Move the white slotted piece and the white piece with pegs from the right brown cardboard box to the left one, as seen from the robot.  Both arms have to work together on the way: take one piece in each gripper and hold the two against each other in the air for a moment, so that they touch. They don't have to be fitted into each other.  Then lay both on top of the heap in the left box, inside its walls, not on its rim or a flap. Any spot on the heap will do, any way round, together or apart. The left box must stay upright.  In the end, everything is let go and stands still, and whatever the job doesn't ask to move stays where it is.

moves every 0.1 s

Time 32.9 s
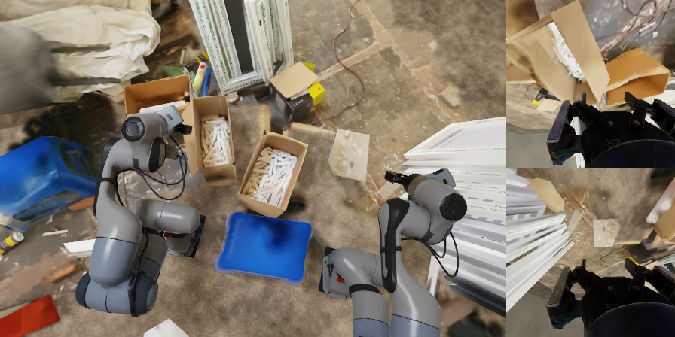C573 R636765321510588547403498525088e590724178 L426766373510589544403499524088e404722226

L514501495498500501487
L528502489497501502487
L529502489497500501488
L537501486496500501487
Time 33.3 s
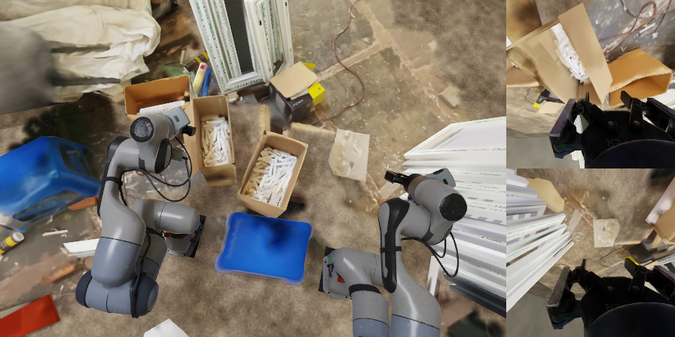C573 R636765321510588547403498525088e590724178 L431767371508590543403496525075e404722226

L541501483495500500487
L547500481494501500487
L537498485495500500500
L538496486495500500487
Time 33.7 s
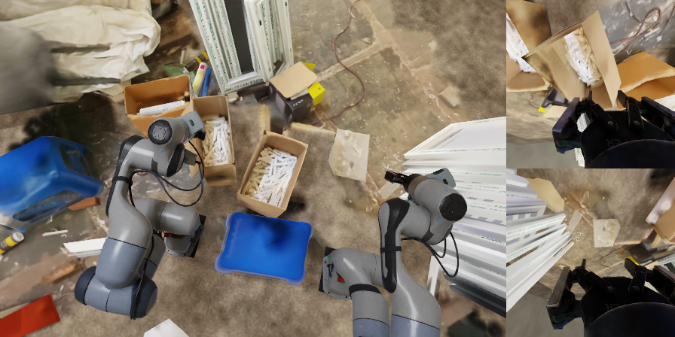C573 R636765321510588547403498525088e590724178 L442768367506592540404495526062e404722226

L541496486494500500487
L547497484493500500488
L538497488494500500500
L540498487494500500487
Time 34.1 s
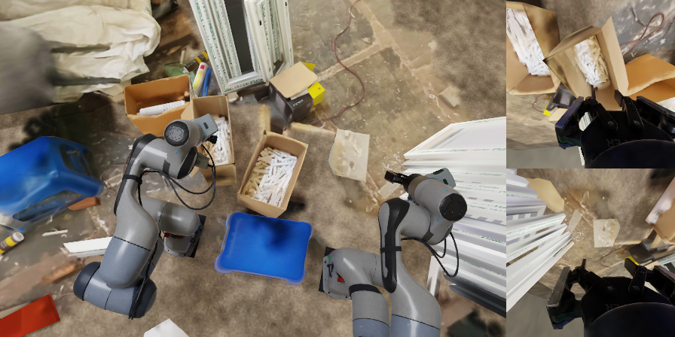C573 R636765321510588547403498525088e590724178 L452768363504593537404493527049e404720228

L542498486493500500487
L548498483492500500488
L539497487494500500500
L540497486493500500500
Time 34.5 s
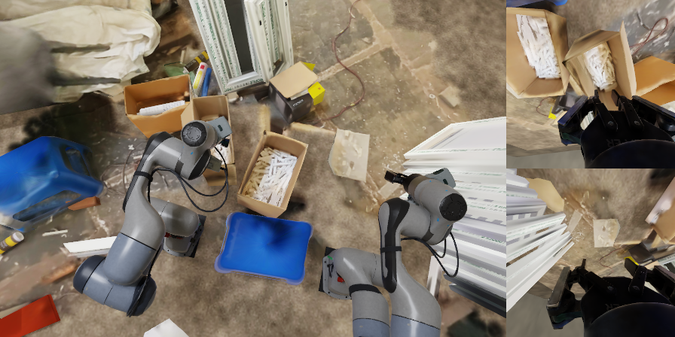C573 R636765321510588547403498525088e590724178 L463769359502594533404493528036e405717231

L543498485493500500500
L548498482492500501500
L539498486493500501500
L541498485493500501500
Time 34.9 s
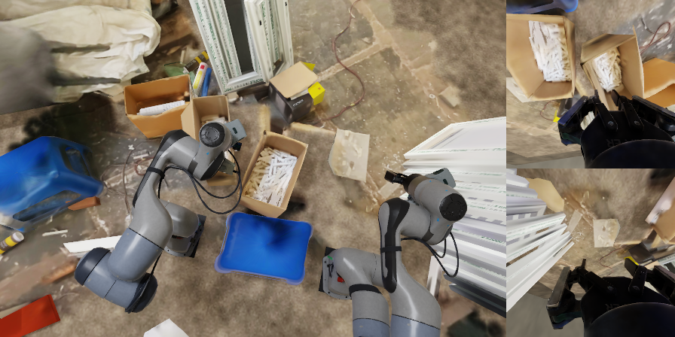C573 R636765321510588547403498525088e590724178 L473770355500596529405491529036e407713235

L543498485493500500500
L549498482492500500500
L539498485493500500500
L541498484493500500500
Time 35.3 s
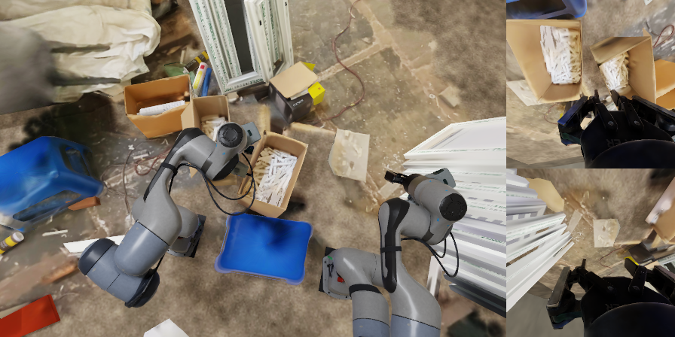C573 R636765321510588547403498525088e590724178 L484770351498597525405490531036e410709240

L543498483492500501500
L548498480492500501500
L539498484493500500500
L541499484492499500500
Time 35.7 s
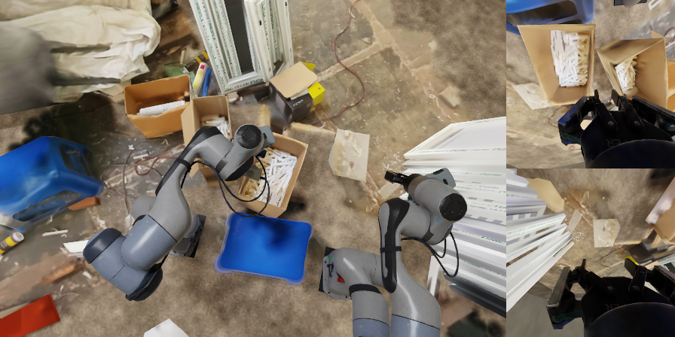C573 R636765321510588547403498525088e590724178 L495771346497598522406489532036e414706245

L542499483492499501500
L547500481491499501500
L539499485492499501500
L537506486492500501500
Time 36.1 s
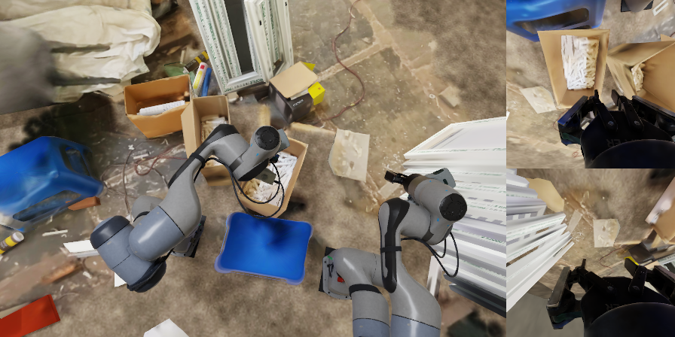C573 R636765321510588547403498525088e590724178 L506772342495598517407489534036e418702252

L536512486491500502500
L538518484490499503500
L531527485490499503500
L523535488490499504500
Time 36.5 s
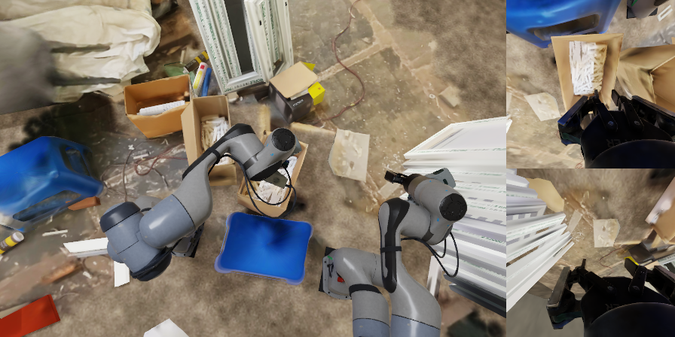C573 R636765321510588547403498525088e590724178 L515779337492599510407489536036e423699260

L516540491490500504500
L511528497493499502500
L506530500495499501500
L501534501496499501500
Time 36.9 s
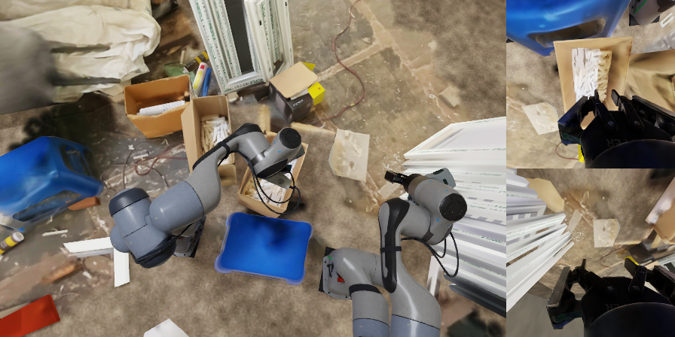C573 R636765321510588547403498525088e590724178 L517790334489599501408489537036e427698269

L497541500497500502500
L496534500
L495536501498500502500
L494538502498500502500
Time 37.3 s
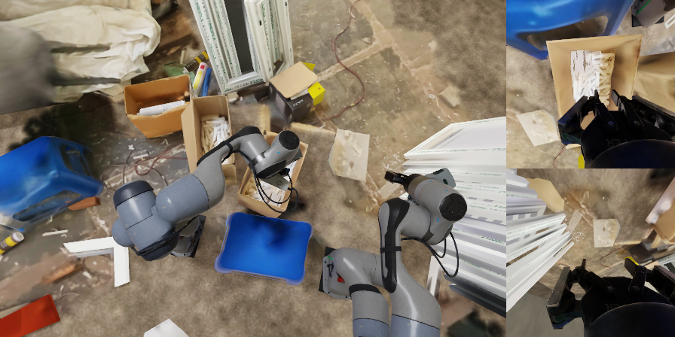C573 R636765321510588547403498525088e590724178 L516800333487599496408489539036e428697273

L493544502497500503500
L495535503
L495538503
L495539503
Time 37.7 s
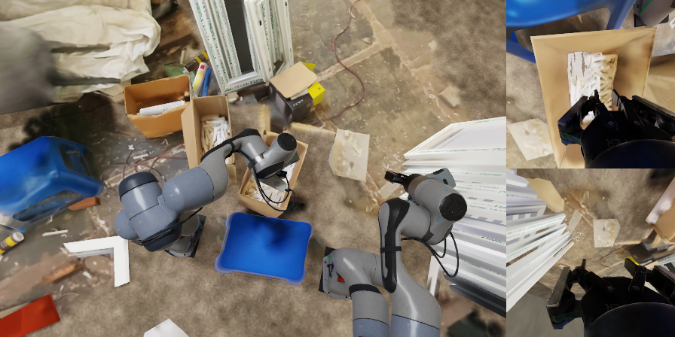C573 R636765321510588547403498525088e590724178 L514812332485599492409489539036e431697279

L494541502501500501500
L494535502
L495531502
L496526503
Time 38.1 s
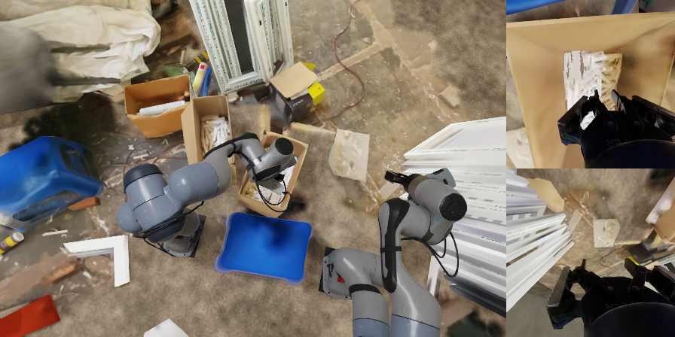C573 R636765321510588547403498525088e590724178 L512822331485598491409489540036e432697285

L497522503
L497519503
L497516504
L497514504
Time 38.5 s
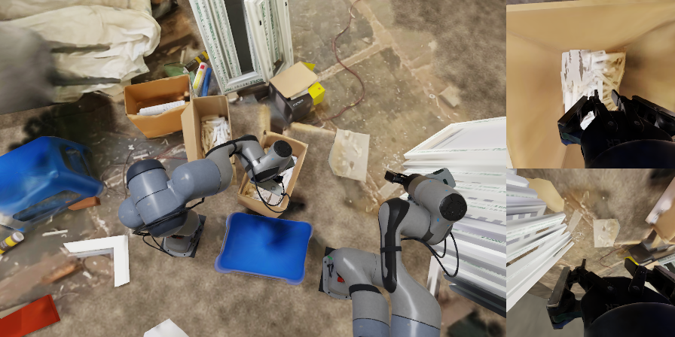C573 R636765321510588547403498525088e590724178 L512827331484598491409489540036e434697288

L498513504
L498512504
L498512504
L498512504
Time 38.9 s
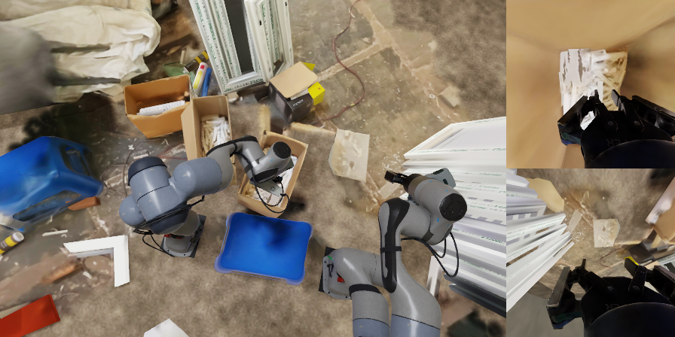C573 R636765321510588547403498525088e590724178 L511830331484598492409489540036e434697290

L499509504
L499506504
L499504504
L499503504
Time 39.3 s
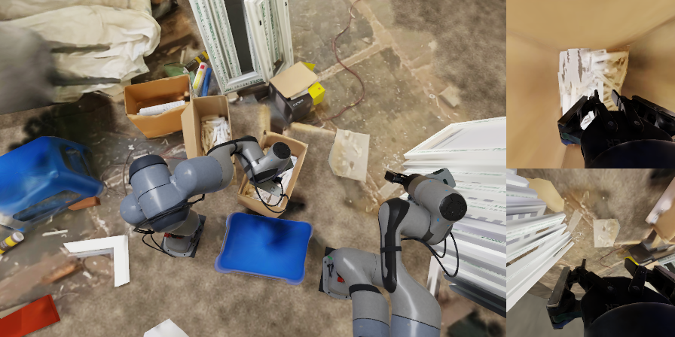C573 R636765321510588547403498525088e590724178 L511831331484598491409489540036e434697291

L499503504
L499503504
L499503504
L499503503
L499502502
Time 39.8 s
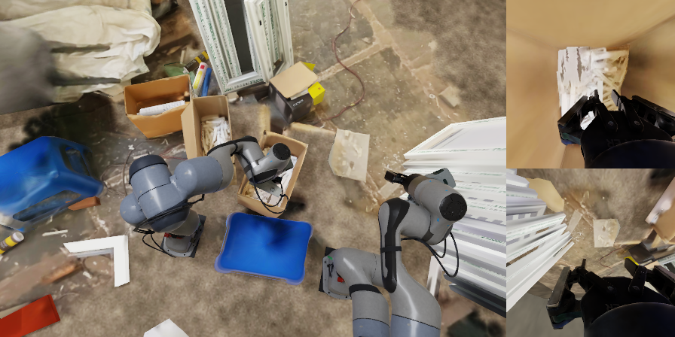C573 R636765321510588547403498525088e590724178 L511831332484599493409488539036e434697291

hold
hold
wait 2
L501503500
L501506499
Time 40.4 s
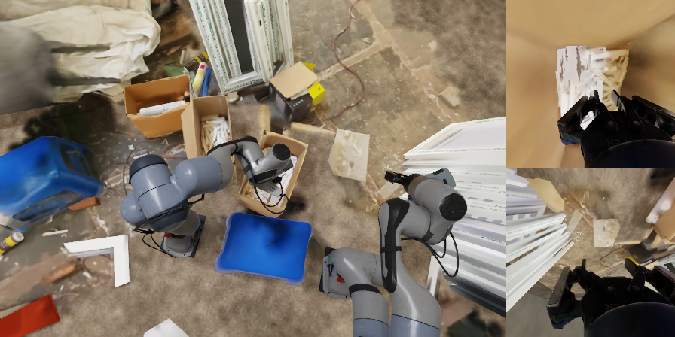C573 R636765321510588547403498525088e590724178 L511832332484599494409488539036e435698291

L501507499
L501509498
L500510498
L500509498
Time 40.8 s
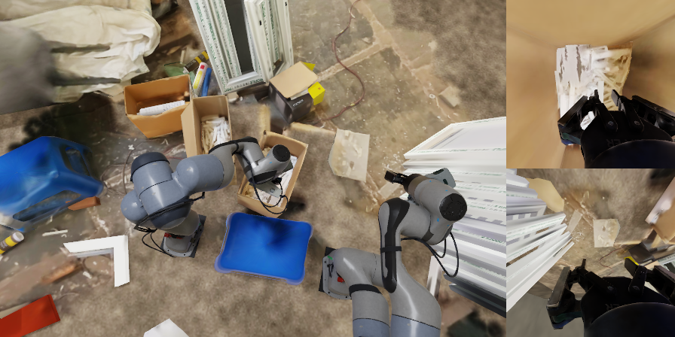C573 R636765321510588547403498525088e590724178 L511834332484599494409488539036e435698294

L500509498
L500509498
L500508499
L500509499
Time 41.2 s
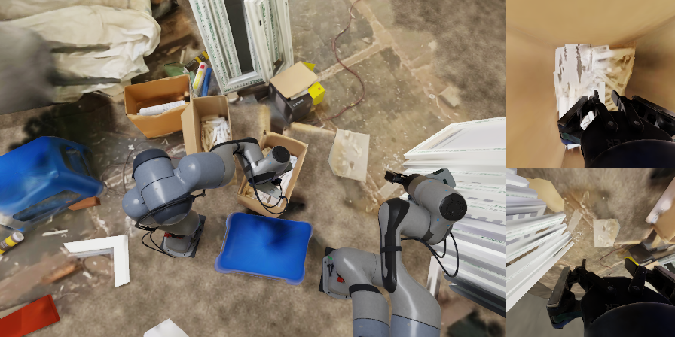C573 R636765321510588547403498525088e590724178 L511837331484599494409488539036e436698296

L500509499
L500509499
L500509500
L500510500
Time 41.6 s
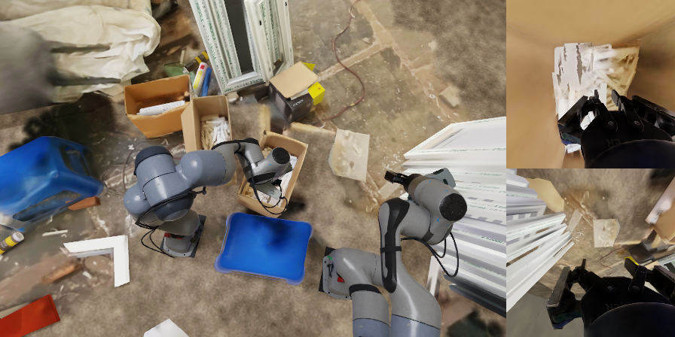C573 R636765321510588547403498525088e590724178 L511839331484599494409488540036e437699299

L500509500
L499509501
L499510501
L498509502
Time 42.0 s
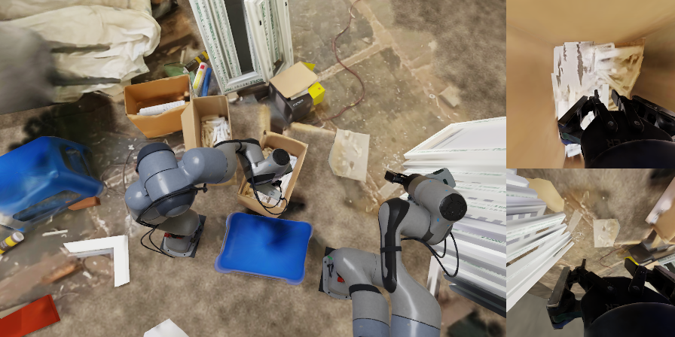C573 R636765321510588547403498525088e590724178 L511842330484599494409488540036e437700302

L498510502
L498510502
L498509502
L498510501
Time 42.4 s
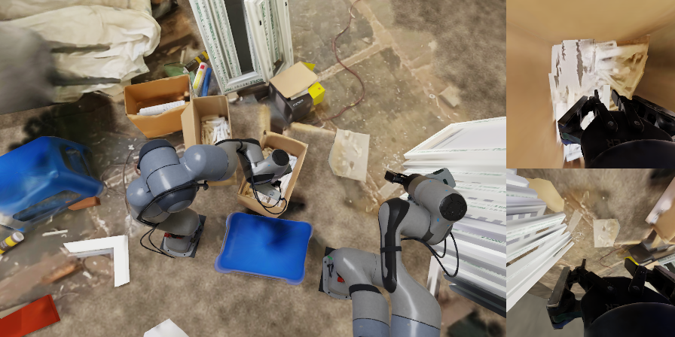C573 R636765321510588547403498525088e590724178 L511844331485599494409488540036e438701304

L498510501
L500500500
hold
hold
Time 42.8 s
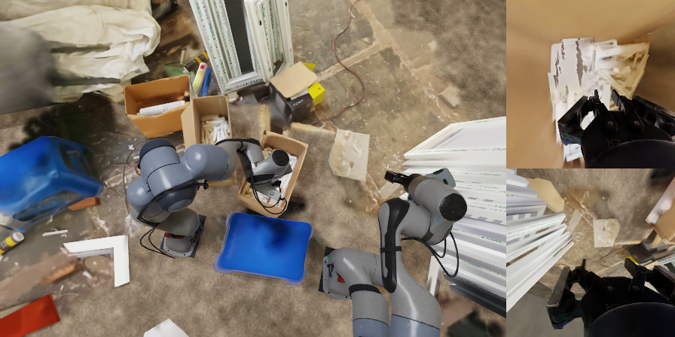C573 R636765321510588547403498525088e590724178 L511845331485599494409488540036e438701305

hold
L500502499
L500504499
L500504499499500500463
L500504499499500500463
L500504499499500500464
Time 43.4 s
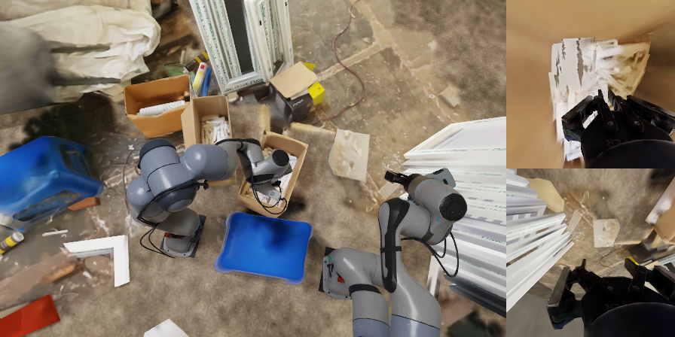C573 R636765321510588547403498525088e590724178 L512845331485599494409488540017e438701305

L498505499499500500480
L498504499500500500486
L498504499500500500486
L498504499500500500486
L498504499
L498504499
L498504499
L498504499
L498504499
L498504499
L498504499
L498504499
L498504499
L498504499
L498504499
L498504499
L501489500
L503475501
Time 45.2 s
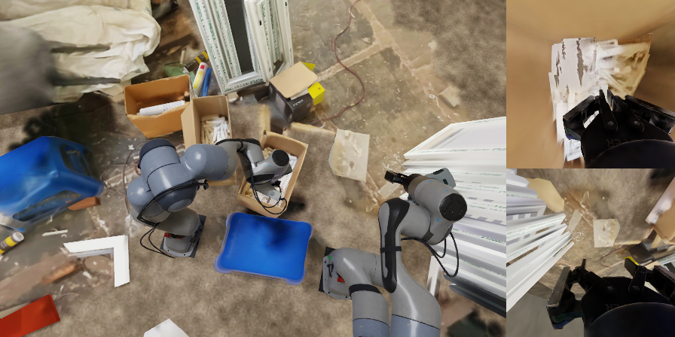C573 R636765321510588547403498525088e590724178 L512845331485599494409489539014e438701304

L503473501
L504459503
L503448504
L503439505
